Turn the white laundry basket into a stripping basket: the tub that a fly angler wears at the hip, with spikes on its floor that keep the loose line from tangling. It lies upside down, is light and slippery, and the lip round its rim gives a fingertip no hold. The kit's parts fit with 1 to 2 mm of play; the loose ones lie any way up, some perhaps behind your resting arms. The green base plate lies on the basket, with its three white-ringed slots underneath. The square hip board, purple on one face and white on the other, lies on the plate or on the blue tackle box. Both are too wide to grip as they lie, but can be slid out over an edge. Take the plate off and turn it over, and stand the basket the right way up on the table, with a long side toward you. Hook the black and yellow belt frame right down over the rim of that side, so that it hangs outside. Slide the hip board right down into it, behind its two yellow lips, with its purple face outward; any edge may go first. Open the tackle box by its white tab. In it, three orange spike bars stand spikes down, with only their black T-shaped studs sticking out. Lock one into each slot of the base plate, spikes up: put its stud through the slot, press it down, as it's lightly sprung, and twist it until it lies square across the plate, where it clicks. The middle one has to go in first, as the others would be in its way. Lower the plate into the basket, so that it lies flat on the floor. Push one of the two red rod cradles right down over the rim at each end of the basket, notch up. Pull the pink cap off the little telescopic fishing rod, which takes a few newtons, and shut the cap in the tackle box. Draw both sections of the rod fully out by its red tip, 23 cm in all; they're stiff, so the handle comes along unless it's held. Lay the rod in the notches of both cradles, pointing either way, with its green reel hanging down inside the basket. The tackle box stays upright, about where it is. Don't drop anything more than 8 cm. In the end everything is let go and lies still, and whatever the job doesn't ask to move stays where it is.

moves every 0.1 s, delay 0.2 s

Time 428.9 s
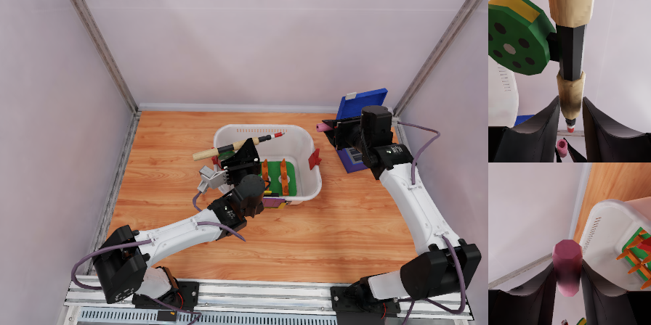C559 R564674385484554582510584447024 L502667364477502597498400502023

R514517514497495500490 L501502500
R517514516498496500490 L501502500
R518512518499496500490 L501502500
R519512517499496500490 L501502500
R517511516499496500490 L501502500
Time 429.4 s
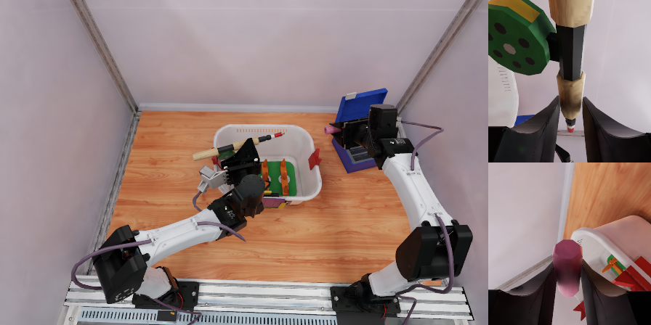C559 R573685391484562577512579440024 L502667364477502597498400502023

R515509516499496500490 L501502500
R516510517499496500490 L501502500
R518513517498497500490 L501502500
R518516515497497500490 L501502500
R517517514496497500490 L501502500
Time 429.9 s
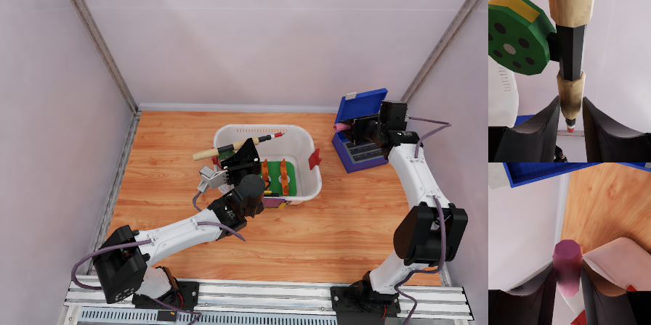C559 R584691398485564575514577437024 L502667364477502597498400502023

R517516512495497500490 L501502500
R516515511495496500490 L501502500
R517517512495496500490
R519520512494497500490
R519521511493497501490
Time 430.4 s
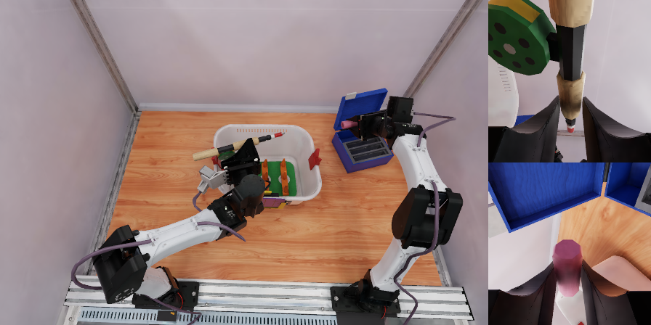C559 R593697405486567573515574435024 L502667364477502597498400502023

R517521509493497501490
R516519508493497501490
R515519508494497501490
R518520511493497501490
R519522511493497501490
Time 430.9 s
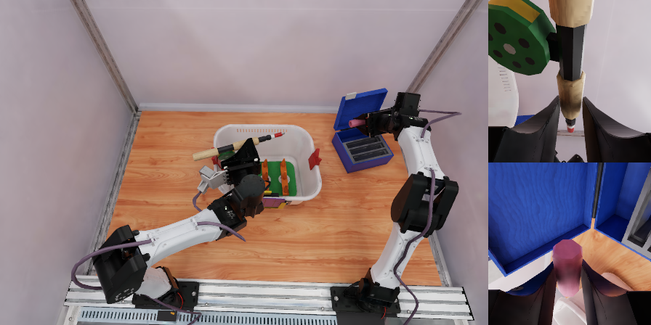C559 R603705412486571569517571431024 L502667364477502597498400502023

R513519507493497501490
R509521501493497502490
R505519498493498502490
R503516499495498502490
R501515500496498502490
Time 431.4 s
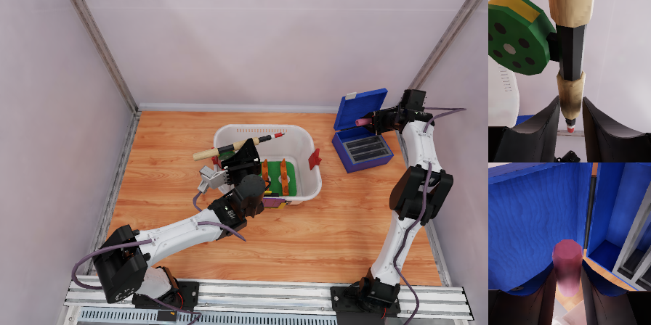C559 R612712418487574566518567428024 L502668364477502597498400502023

R499515498496498503490
R497513497497498503490
R495512496497498503490
R495511496498498503490
R495513496498499502490
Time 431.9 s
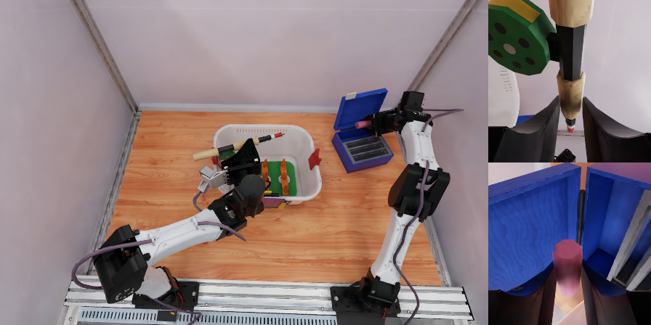C559 R613716419487576564519565427024 L502668364477502597498400502023

R495515496498499502490
R495515496498499502490
R496512496498499502490
R496508497498499502490
R496508496498499502490
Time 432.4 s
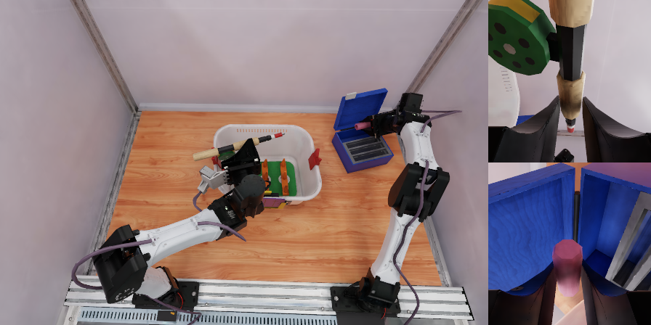C559 R613718419486576563519565426024 L502668364477502597498400502023

R496508496498499502490
R497508496498499503490
R496508496498499503490
R496508496498499503490
R496508496498499502490
R495508496498499502490
R495508496498499503490
R496508496498499503490
R496508496498499503490
R496508496498499503490
R495508496498499502490
R495508496498499502490
R495508496498499502490
R497508497
R497507497
R496507497
R496507497
R496507497
R497507497
R497507497
R497507497
R497506497
R498504498
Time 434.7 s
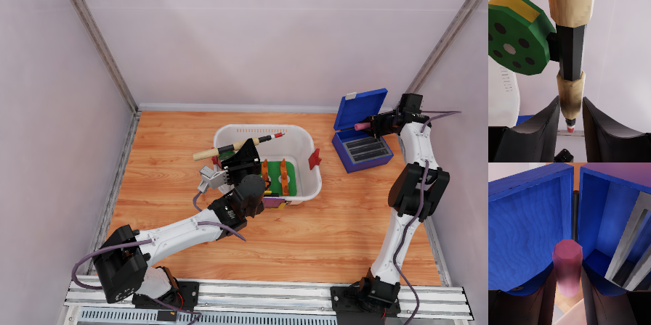C559 R613719419485576563520565426024 L502668364477502597498400502023

hold
hold
R500498501
R500497501
R500501501
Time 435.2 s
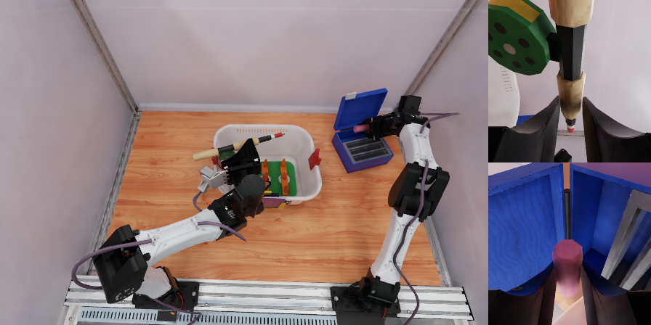C559 R612721418484577562519564426024 L502668364477502597498400502023

R500504501
R500505501
R500507500
R500507501
R500507501
R501506502
R501506502
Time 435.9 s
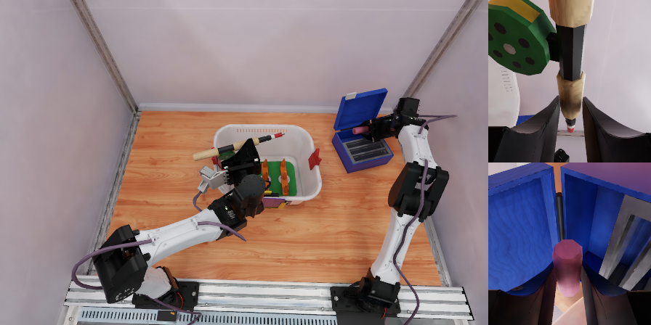C559 R612724417484577561519564425024 L502668364477502597498400502023

R501505502
R500507501
R500508501
R501507502
R501507502
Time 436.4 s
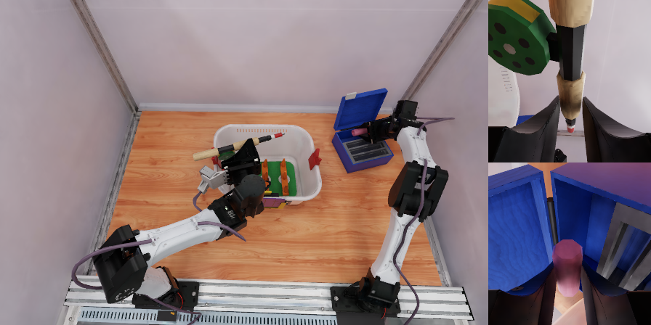C559 R612727417484577562519564425024 L502668364477502597498400502023

R501507502
R500508501
R500510501
R501509502
R501509502
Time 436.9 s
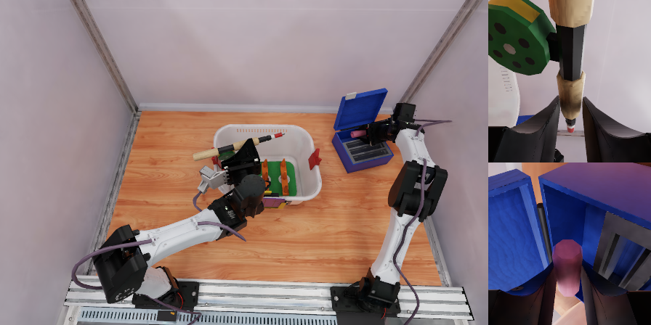C559 R612729417484577562519564426024 L502668364477502597498400502023

R501511501
R501513499
R501514498
R501517497497501501490
R501519496496501501490
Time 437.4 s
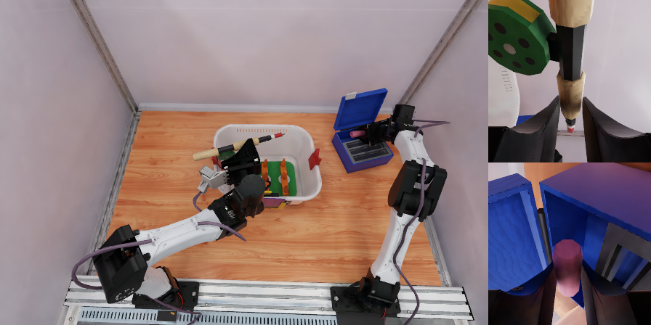C559 R612730419484575564520566428024 L502668364477502597498400502023

R500500500500500500490
R500500500
hold
hold
R501501499499500500515
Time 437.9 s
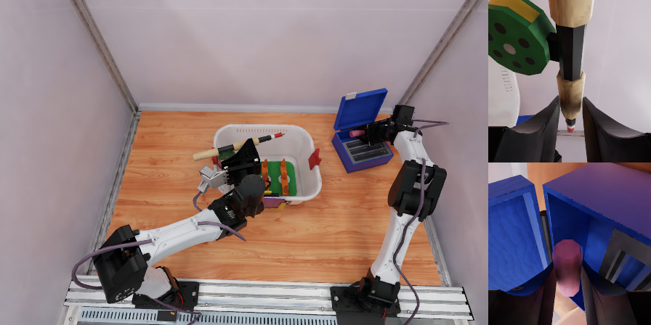C559 R612731420483574566520568429024 L502668364477502597498400502023

R501501499499500500515
R501501499499500500515
R501505495497501499500
R501506495496501499500
R501506495496501499500
R502500491496501499500
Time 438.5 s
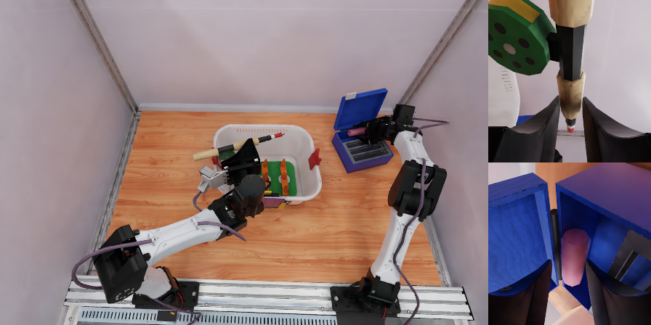C559 R612729421481571568520570431037 L502668364477502597498400502023

R504495487496501499500
R505489484496501499500
R504484481496501499500
R505475477496501499500
R505466474496501499500
R505457474497501499500
R504448475
R501448482503499495500
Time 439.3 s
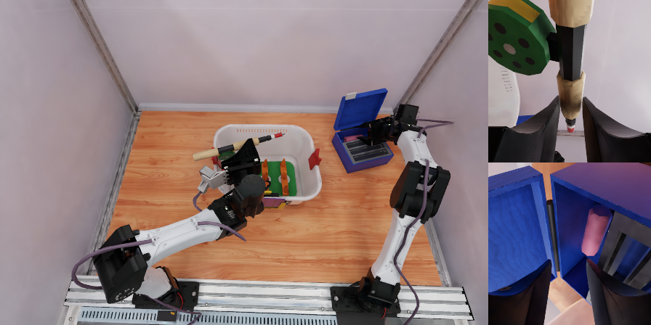C559 R613727417481574565520568429038 L502668364477502597499400502023

R498450487507497491500
R496455493511495488500
R493462495512493486500
R492465500514492484507
R490464504516491482507
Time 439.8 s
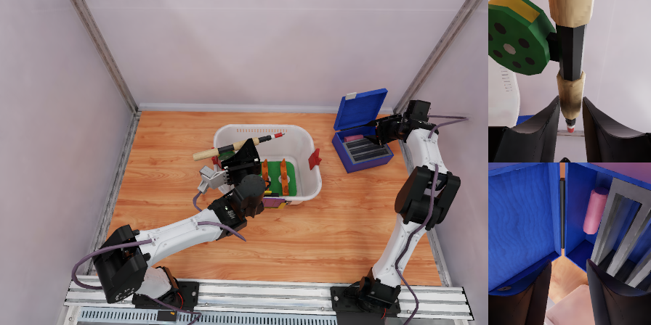C559 R615717411484574565524567430038 L502668364477502597499400502023

R489461506518491482507
R490458507520491481500
R492455507521491481500
R493454508521491481500
R493454508521491481505
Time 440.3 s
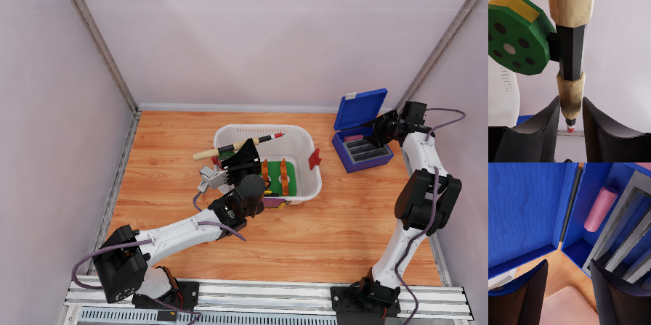C559 R611714410488570571542568440046 L502668364477502597499400502023

R492455508521491481505
R491456507520491481506
R491456507520492481500
R491455507521492481500
R491454506521492482500
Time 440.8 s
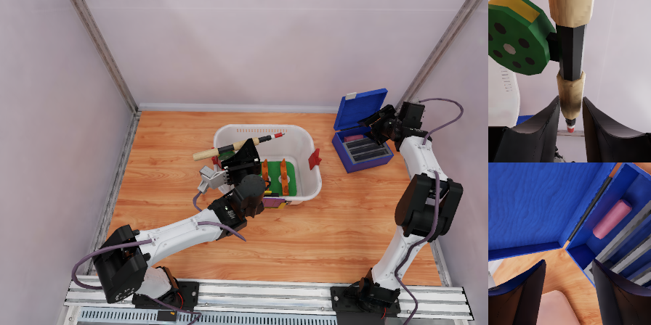C559 R609709411491561579560566456052 L502668364477502597499400502023

R491454506521491482505
R492452506521491482505
R491453505521491482506
R490453504521491482500
R489453504521491482505
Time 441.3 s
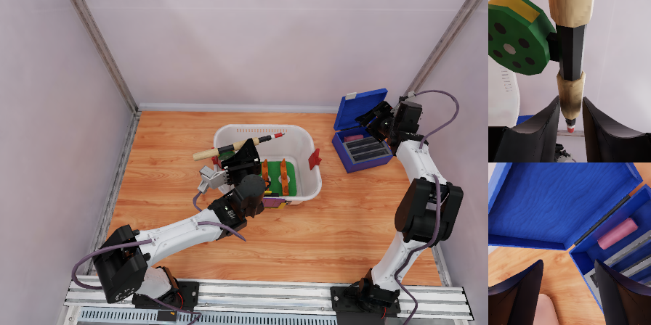C559 R607705411491551585575559472057 L502668364477502597499400502023

R488453504522491482500
R488453504522491482500
R488453503521491483500
R488451503521491483505
R488451503522491483505
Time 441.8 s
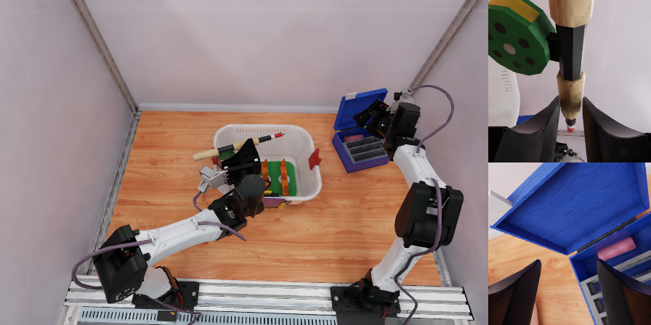C559 R605700412491541591587547487062 L502668364477502597499400502023

R486452502522490483505
R485452501521490483500
R485452501521490484500
R485451500521490484500
R484451499521489484500
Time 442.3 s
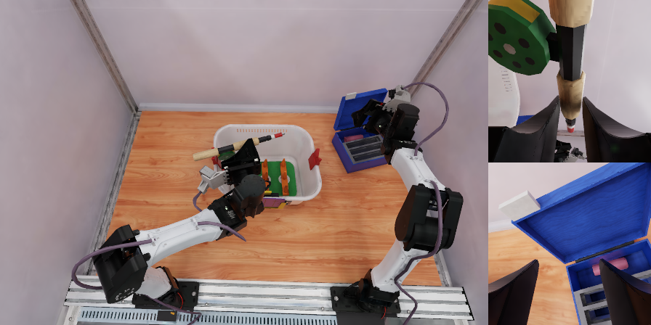C559 R604696413488531594595532502068 L502668364477503597499400502023

R484452498521489484500
R483451498522488482500
R482451497523488481500
R484455497520491486500
R486459497516493491500
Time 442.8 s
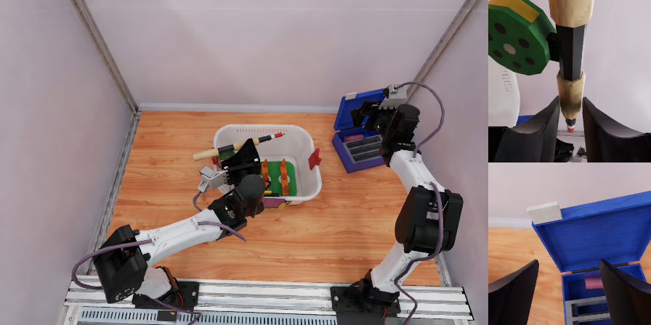C559 R602690414481521596598514516068 L502668364477503597499400502023

R489462496513496495500
R490465496510497497500
R491466496510498498500
R491467495509498498500
R491467495509498498500
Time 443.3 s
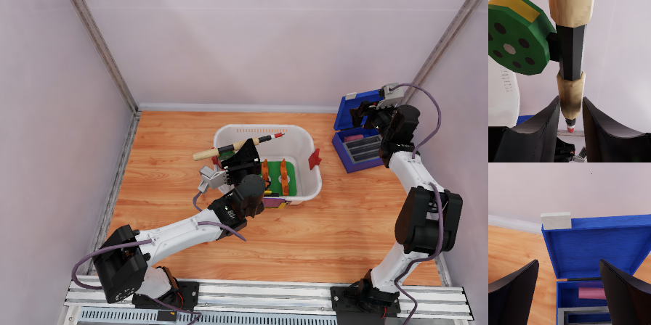C559 R600688415478515596597504522068 L502668364477503597499400502023

R491468495509498499500
R491468495509498499500
R491468495509498499500
R491468495509498499500
R491468495509498499500
R491468495508498499500
R491468495508498499500
R492471496508498499500
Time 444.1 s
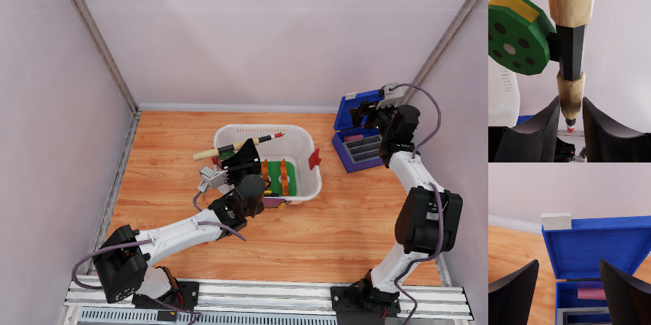C559 R600687415477515596597503522068 L502668364477503597499400502023

R493477497507498499500
R494481498506499500500
R494483498505499500500
R494484498504499500500
R494484498504499500500
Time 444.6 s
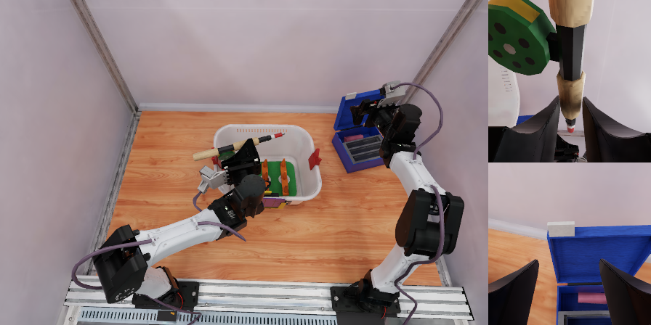C559 R599683414477512597597501523068 L502668364477503597499400502023

R494484498504499500500
R494484498504499500500
R494484498504499500500
R494484498504499500500
R495485498504499500500
R497486498504500500500
R499490499
R500496500
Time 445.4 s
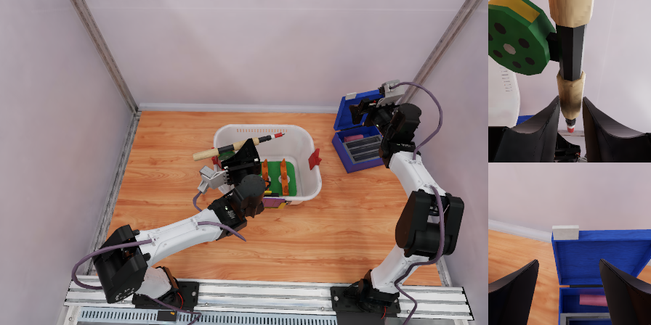C559 R598681414476510597597501524068 L502668364477503597499400502023

hold
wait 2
R496499511
R492498520
R491497522
R493501527499500501500
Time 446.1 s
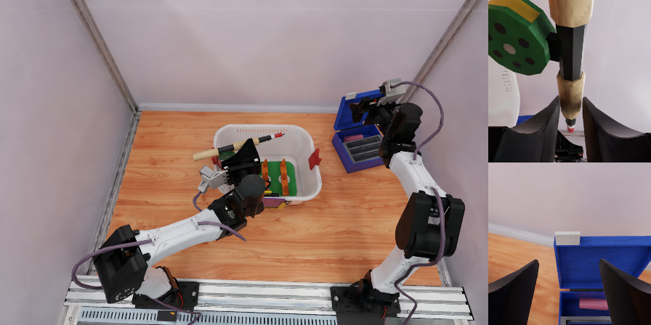C559 R597679414475507597597500525068 L502668364477503597499400502023

R498511526496501501500
R500516526495502501500
R500518522494502501500
R500518519494502501495
R501517517495502501495
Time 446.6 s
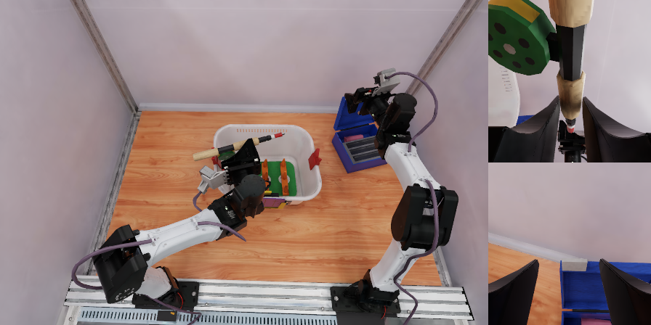C559 R593675421473503596596498527068 L502668364477503597499400502023

R502516517495502501495
R502517517495502501500
R501518517495502501500
R501518515495502501500
R502517512495502501500
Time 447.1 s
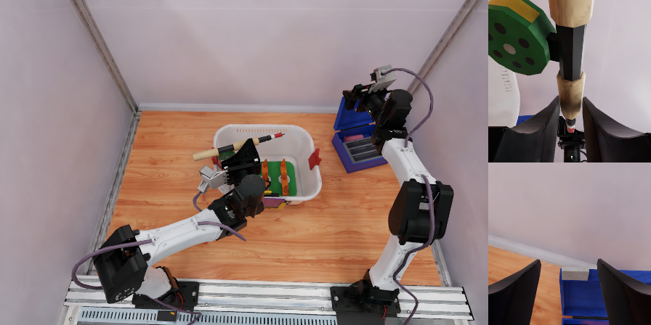C559 R592675425473504596596498528063 L502668364477503597499400502023

R504516510495502501500
R504514509496502501500
R504514509496502501500
R504514509496502501500
R504514509496502501500
R504514509496502501500
R504514509496502501500
R504514507496502501500
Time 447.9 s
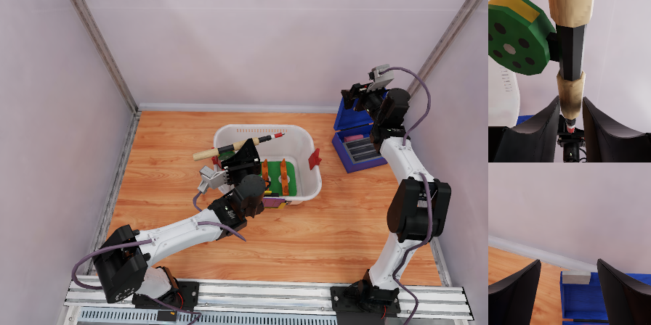C559 R591676426473504596596498528063 L502668364477503597499400502023

R503512504496502501500
R502505501
hold
R500497500
R500497500
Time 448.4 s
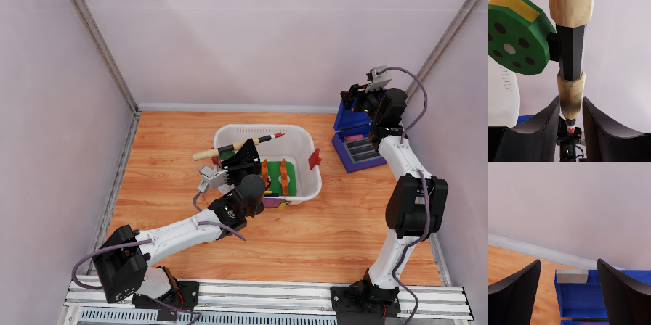C559 R592680428474508596597499526063 L502668364477503597499400502023

R500497500
R500497500
R500498500
hold
hold
hold
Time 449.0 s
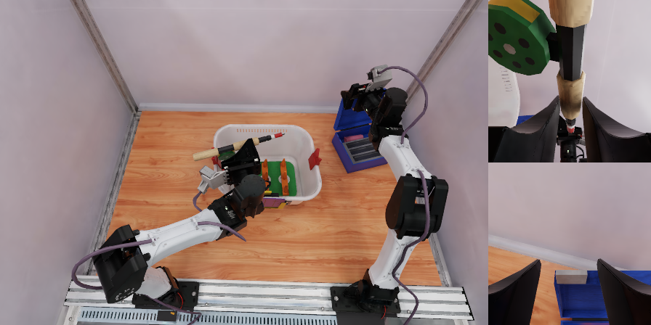C559 R592680428475508596597500525063 L502668364477503597499400502023

hold
R500503500500500500494
R500505500500500500494
R501507500
R501510500500500500494
R502512500500500500494
R502514501
R502517501
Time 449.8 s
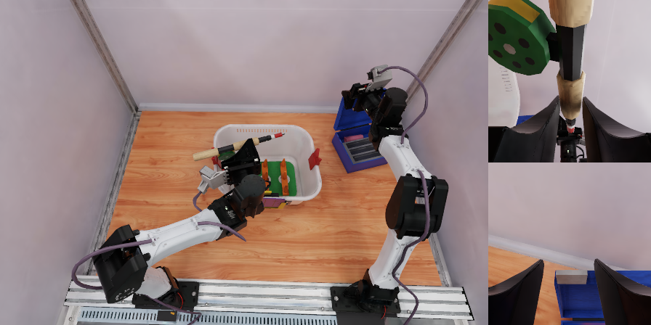C559 R592680428475508596597500525054 L502668364477503597499400502023

R502520500
R502520500
R502521499
R502522499
R502521499
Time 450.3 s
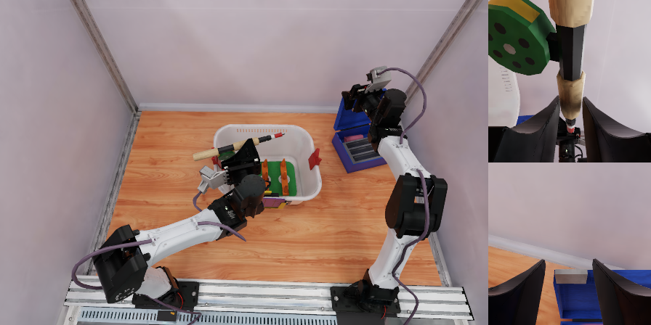C559 R592681429475507596597500525052 L502668364477503597499400502023

R502522499
R502522499
R502521499
R502521499
R502521499
